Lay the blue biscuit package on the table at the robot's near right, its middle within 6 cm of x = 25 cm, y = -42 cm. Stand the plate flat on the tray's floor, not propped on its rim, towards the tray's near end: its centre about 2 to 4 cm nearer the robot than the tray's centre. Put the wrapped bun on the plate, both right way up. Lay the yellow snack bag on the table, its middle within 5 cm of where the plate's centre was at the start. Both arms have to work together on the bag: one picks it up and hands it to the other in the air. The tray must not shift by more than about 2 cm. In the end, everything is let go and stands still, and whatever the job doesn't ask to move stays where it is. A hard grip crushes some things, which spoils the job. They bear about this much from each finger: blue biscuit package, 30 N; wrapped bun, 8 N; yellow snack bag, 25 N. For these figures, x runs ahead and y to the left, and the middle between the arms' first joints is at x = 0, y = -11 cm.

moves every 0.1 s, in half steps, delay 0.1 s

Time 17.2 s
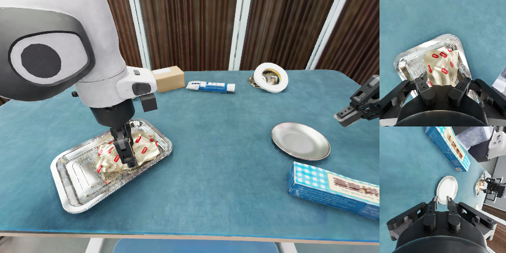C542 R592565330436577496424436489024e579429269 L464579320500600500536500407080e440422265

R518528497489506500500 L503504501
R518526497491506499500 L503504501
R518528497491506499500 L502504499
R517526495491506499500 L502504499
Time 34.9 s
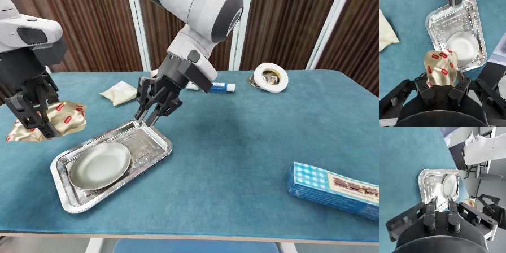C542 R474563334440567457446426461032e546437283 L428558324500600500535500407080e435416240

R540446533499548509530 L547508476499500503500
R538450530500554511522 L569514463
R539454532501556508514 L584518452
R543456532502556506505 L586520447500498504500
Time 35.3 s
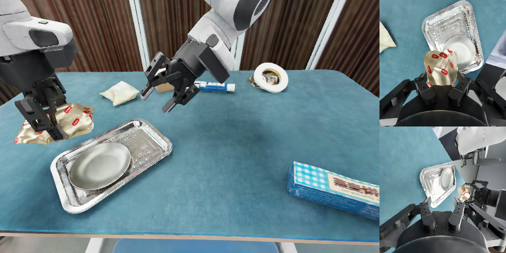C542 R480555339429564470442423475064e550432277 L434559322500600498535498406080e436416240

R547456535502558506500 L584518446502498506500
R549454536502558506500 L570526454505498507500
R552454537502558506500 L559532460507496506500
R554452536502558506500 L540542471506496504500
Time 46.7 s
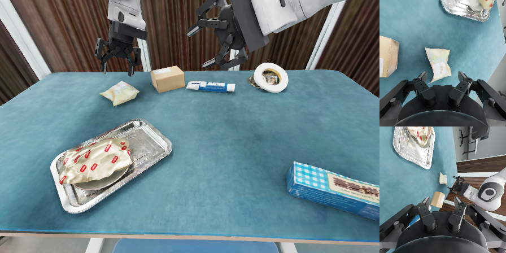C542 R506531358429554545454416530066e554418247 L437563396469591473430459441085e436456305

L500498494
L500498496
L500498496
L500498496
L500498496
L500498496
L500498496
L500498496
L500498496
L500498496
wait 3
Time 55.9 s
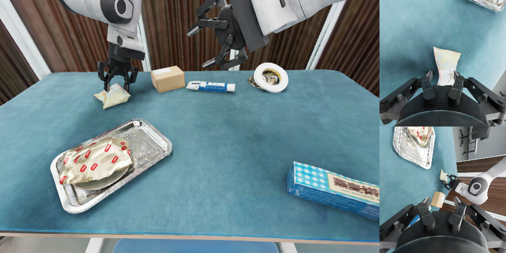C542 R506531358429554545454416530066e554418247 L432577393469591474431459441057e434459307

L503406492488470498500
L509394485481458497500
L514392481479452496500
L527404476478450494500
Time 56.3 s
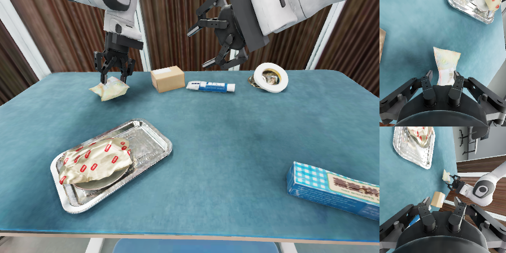C542 R507531358429554545454416530066e554418247 L431568393472590467440456433057e434459307

L541420472478448494500
L549442473477448492500
L551456472477448492500
L554464473477448492500
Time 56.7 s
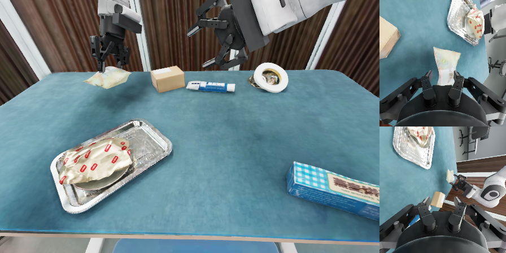C542 R507531358429554545454416530066e554418247 L435558389482587453458450424057e434461308

L556468473477448492500
L561466470477448492500
L565464469477450492500
L567462468477450492500
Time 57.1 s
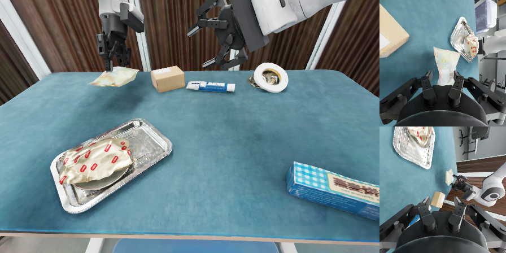C542 R507531358429554545454416530066e554418247 L442557385497582443478443420057e434466310

L568460465479450491500
L567458464478448489500
L566456460478448489500
L566456455476448490500
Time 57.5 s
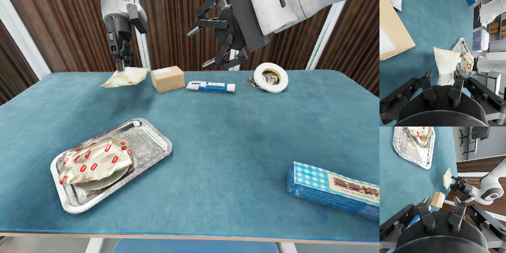C542 R507531358429554545454416530066e554418247 L451556382513577438498437422057e433468311

L566454449476450488500
L568450446476450490500
L568446446478450489500
L570444445481448491500
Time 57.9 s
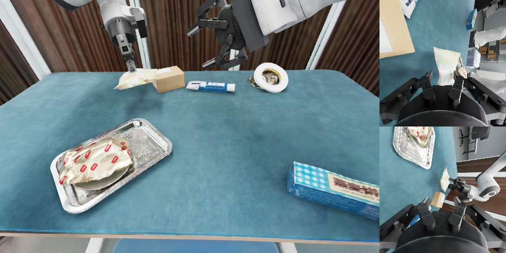C542 R507531358429554545454416530066e554418247 L460556378530570435517430431057e431467310

L570442445481448491500
L569442441481448491500
L569442441481448491500
L550444449486462493500
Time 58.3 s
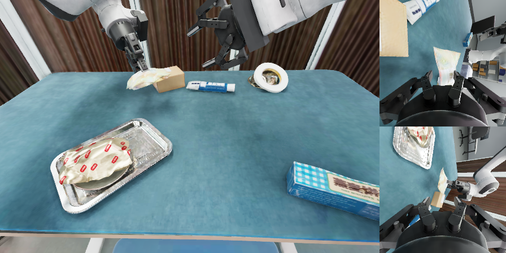C542 R507531358429554545454416530066e554418247 L469554374547564440532424444057e430460307

L548446450488466492500
L546446455488468492500
L547446457490468491500
L539450462492476492500
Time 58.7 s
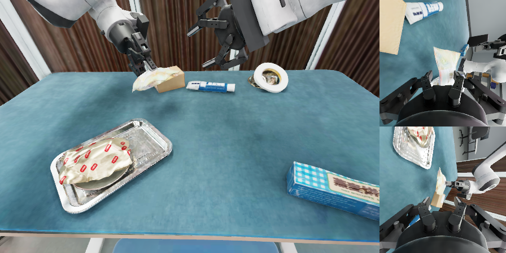C542 R507531358429554545454416530066e554418247 L474553371557560444541420456057e429454304

L535450464494478492500
L533450469494480492500
L533452469494480492500
L532452472494480492500
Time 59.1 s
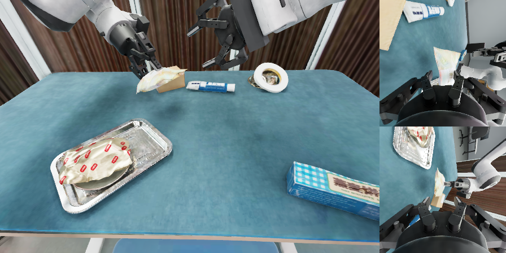C542 R507531358429554545454416530066e554418247 L478552368563558448545419463057e429450301

L532452472496482491500
L532452472496482491500
L527452476497486493500
L521454478499490492500
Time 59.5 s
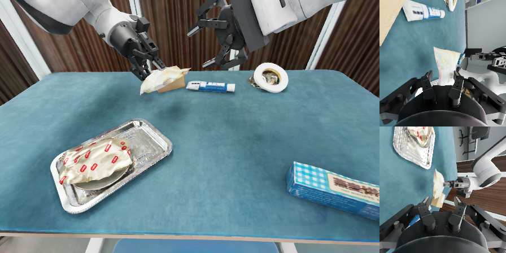C542 R507531358429554545454416530066e554418247 L480552366567557452547418469057e430447299

L518456482501492491500
L517456484501494491500
L515456485501496491500
L515456485501496491500
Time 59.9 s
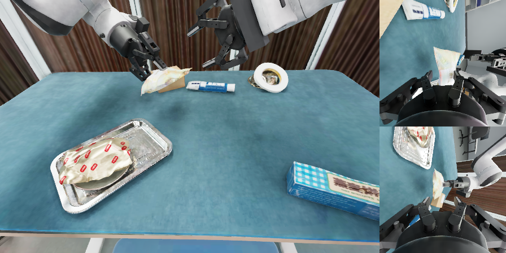C542 R507531358429554545454416530066e554418247 L481551366568556453548417470057e430446298

L512462487501496493500
L506472489
L501484493
L500496496
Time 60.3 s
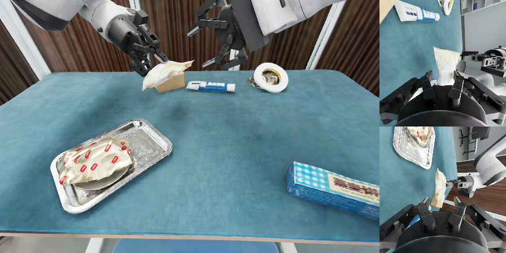C542 R507531358429554545454416530066e554418247 L483546364570555455546416471057e429443295

hold
L501506502
L502506506
L500506506
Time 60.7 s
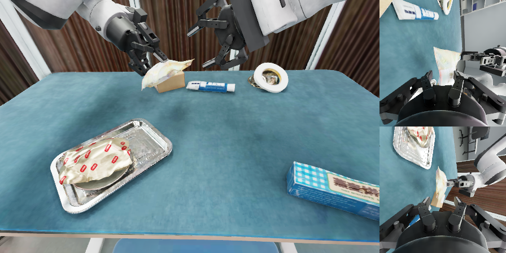C542 R507531358429554545454416530066e554418247 L483545363571554455546416472057e429442294

L500506506
L500506506
L500504506
L500504506
L500504506
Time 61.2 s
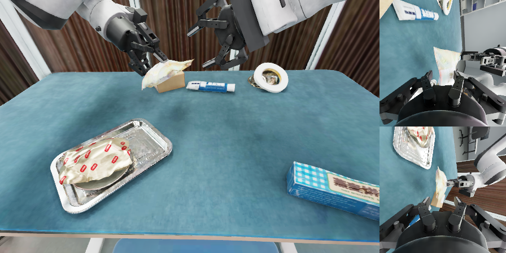C542 R507531358429554545454416530066e554418247 L483546363571554455546416471057e429442294

L500504506
L500502506
L500500506
L502498504
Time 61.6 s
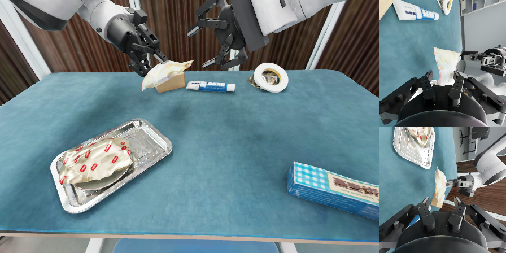C542 R507531358429554545454416530066e554418247 L483546364571554455546416471057e429442295

hold
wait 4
R479514513
R459530526
R440544538
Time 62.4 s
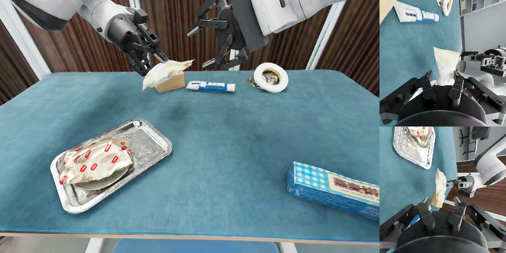C542 R506531358429554545454416529066e554418248 L483546364571554455546416470057e429443295

R431552548
R435556553499502498500
R449548549
R456542546498506496500
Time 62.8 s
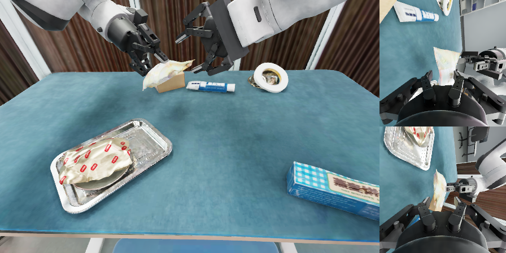C542 R498536361428553544454415528066e553420255 L483546364571554455546416470057e429443295

R464536543500506496500
R466530538500506496500
R470528532499506498500
R473526529499506498500
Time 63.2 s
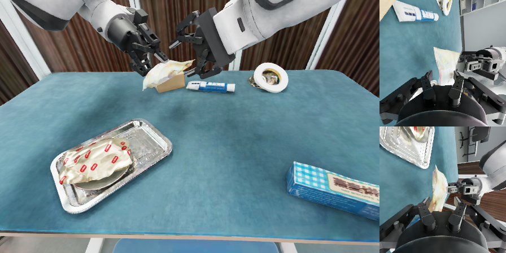C542 R494540364428554544454416527066e552423261 L483546364571554455545416471057e429443295

R475526528499506498500
R475524528498506496500
R474524526498506496500
R478522524498506496500
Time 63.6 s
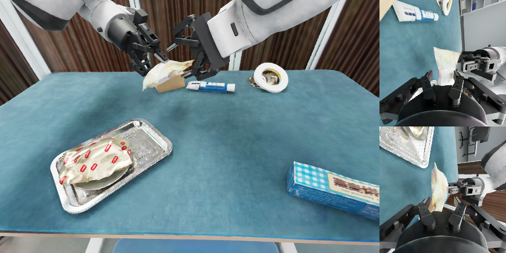C542 R492541366428554544454416527066e551424264 L483546364571554455545416471057e429443295

R481518521499506498500
R486516519499506498500
R487514516499506498464
R487514516498506496464
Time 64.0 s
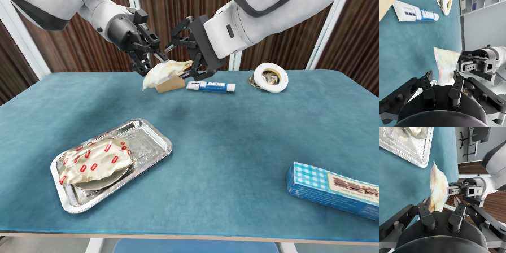C542 R491542367428554543454416527065e551425265 L483546364571554455546416471057e429443295

R487512516498506496467
R488512513499506498476
R490510508499504498485
R493504505500502500494
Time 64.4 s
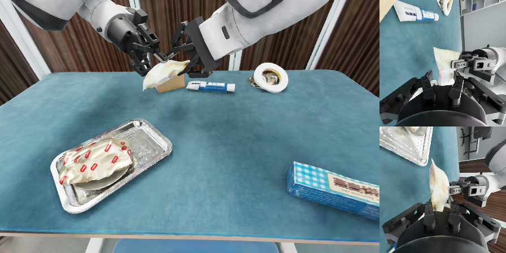C542 R491544368430555545453416529034e550425267 L483546364571554455546416471057e429443295

R495498504 L506500498
R497498503 L507498497
R499496503 L507498497
L507498495
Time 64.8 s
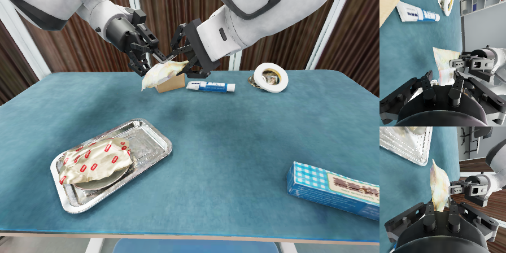C542 R490544369430555545453417529031e550426267 L482546364571554455546416471057e429443295

L507500495
R496498502 L507500495
R496498502 L505500496
R496498500 L505500496
R496498500 L505500496
R496498500 L503500497
R496498500 L503500497
R496498500 L503500497
R496498500 L503500497
R496498500 L503500497
R496498500 L503500497
R496498500 L503500497
R496498500 L503500497
R496498500 L503500497
R496498500
R495498498501498502506
R495498498501498502506
R497498497501498502505
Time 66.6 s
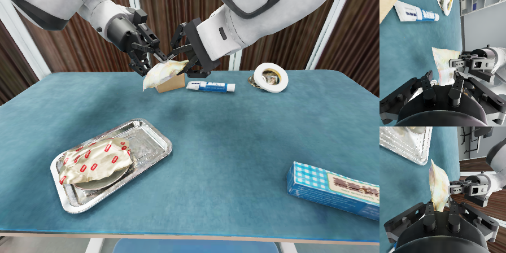C542 R490544369430555546453417529035e550426267 L483546364571554454546416471057e429443295

L496502502
L493502503
L493502503
L493502503
L493502503
L493502503
R503500497 L493502503
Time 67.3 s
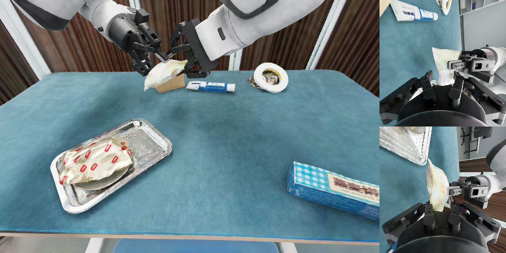C542 R489544369430555546453416529037e550426268 L484546364571554454545416471057e429443295

R503500497500500500493 L494502502
R506500498500500500493 L496502502
R506500498500500500494 L498502501
R506498500
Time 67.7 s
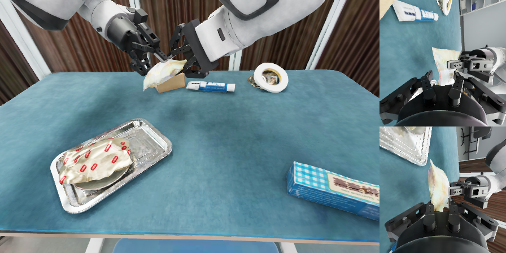C542 R489544369429554545454416529030e550426268 L483546364571554454545416471057e429443295

R506498500
R506498500
R506498500
R506498500
R504498500
R504498500
R504498500
R504498500
R504498500
R504498500
R504498498
R502496499
hold
L496502500
L496502500
L496502500
L496502500501500502517
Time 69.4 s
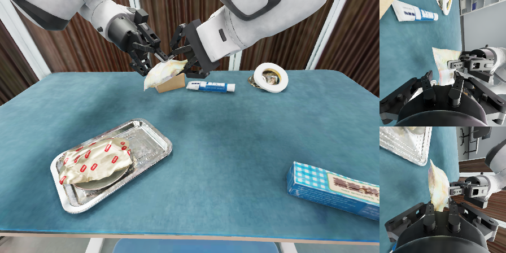C542 R490544369429554545454416529030e550426268 L483546364571554454545416471057e429443295

L496502502501500502517
L496502500500500500514
R499504498 L499498498500502500506
R497508497
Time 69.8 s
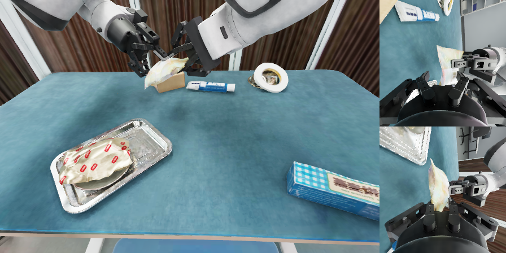C542 R490543369430554546454416528030e550425267 L483547364571555455546416471074e429443295

R497508497 L501496497
R495508498 L502496499
R495508498 L502496499
R495506498 L502496499
R496506500 L502496499
R496506500 L502496499
R494504500 L502496499
R494504500 L502496499
R494504500 L481480512
R494504502 L459464526
R496502502 L452462531
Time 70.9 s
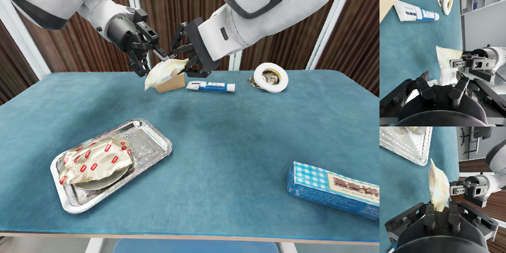C542 R490544369429554545454416528030e550425267 L482546364570555454546416470074e429442295

R516502496498498501500 L435454525
R535502490498496501500 L426452515
R554502484498494501500 L418450506
R552500485 L437462504
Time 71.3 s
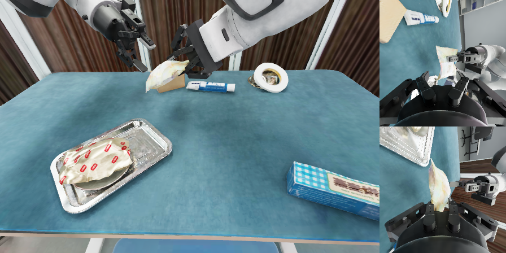C542 R491545368429556544452417528030e551426267 L473539367570555454546417469074e426442294

R568496476500494504500 L438462491
R577492466502492504500 L437464478
R591490458502490504500 L431460468
R575486462502494504500 L442468470
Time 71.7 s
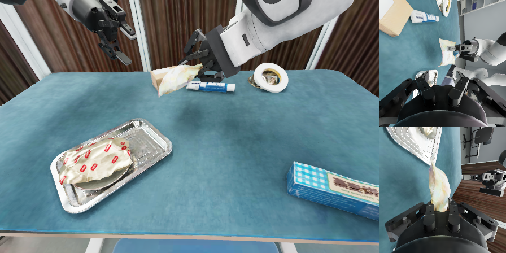C542 R500547366427556540451417526030e553425267 L463533366570555454546416470074e424440292

R579484461502492504500 L446470468
R579486456502490504500 L449474465
R587486453502488504500 L447474461
R573486461502492504500 L458480467
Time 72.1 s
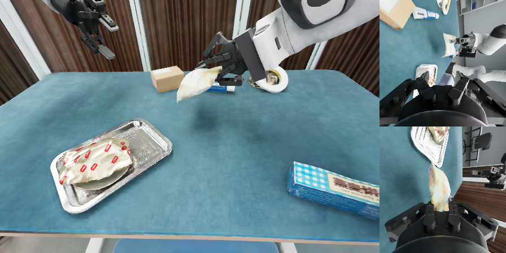C542 R512548362425556536450417524030e557424265 L455528363570555454546417470074e422437288

R575486462502494504500 L475488476
R576486460502492504500 L489496483
R583486455502488504500 L499502487
R569486463504492505500 L500504489
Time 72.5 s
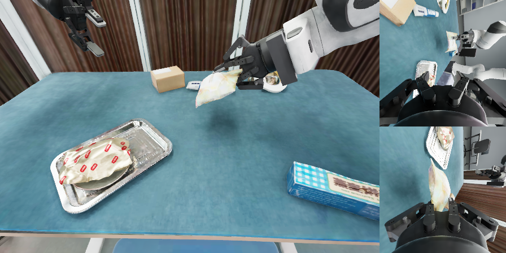C542 R523549357424556532449417522030e560423263 L450526361570555454547417470074e421435286

R574486463504492505500 L499502492
R575488461504490505500 L498500496
R584488457503488503500
R568488465505492502500
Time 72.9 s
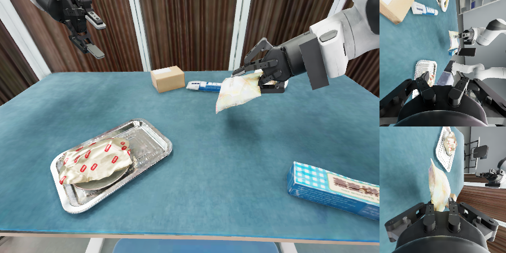C542 R534550352422555528448417520030e564423262 L451526359570554454546416470074e421435286

R572488466506492504500
R574490463506488504500
R583492459504486505500
R568492470504490505500
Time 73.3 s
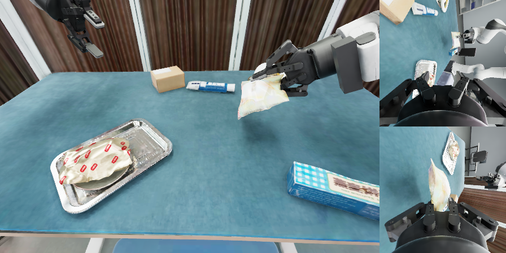C542 R545550347420555524447417517030e567423262 L450526359570555454546416470074e421435285

R572498475504490505500
R573504477504488505500
R583512475504484505500
R563510485504488505500
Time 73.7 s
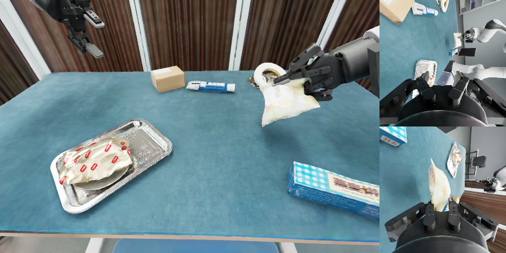C542 R556551342419555519447417515030e571424262 L450526359570555454546416470074e421435285

R558522489504492505500
R553532491504492505500
R544548491504492505500
R536560494504494505500
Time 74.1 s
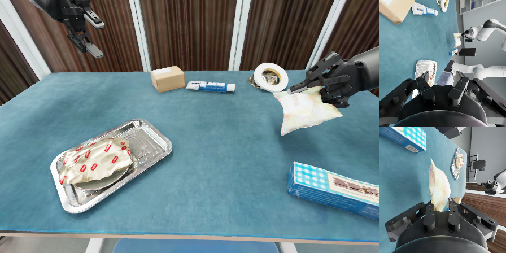C542 R564555339418555516446417513030e575426265 L450526359570555454546416470074e421435285

R525564498504496505500
R516560502504498505500
R512550508506498504500
R510532513506500504500
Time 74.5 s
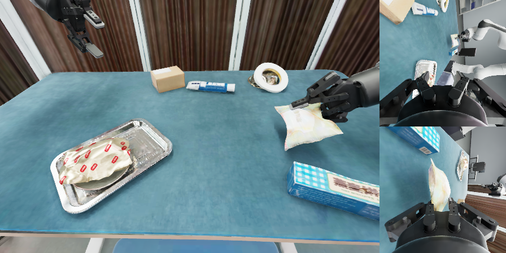C542 R567564336417555514447416512030e579431272 L450526359570555454546416470074e421435285

R509524518508502503500
R510518520508504503500
R509516518507504501500
R508516518507506501500
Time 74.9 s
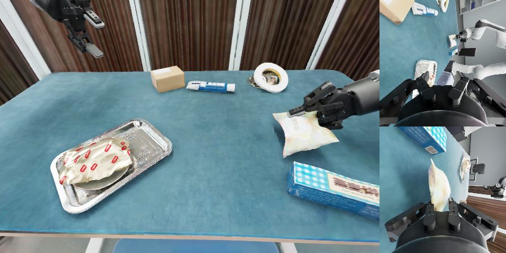C542 R567569336417554512447416512030e580434276 L450526359570555454546416470074e421435285

R508518518507506501500
R508520518507506501500
R508520518509506501500
R508514518509506501500
